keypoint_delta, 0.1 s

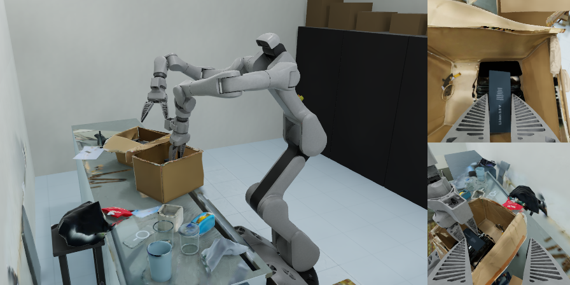R -301 562 1863, -5 74 -67, -100 -1 7, 118. L -191 740 1770, -17 96 22, 65 -6 75, 43. Base. Camera 885, 0 34 94, 100 0 0

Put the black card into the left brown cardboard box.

R500500500500500500500500500 L500540501492501489510499509 B500500500
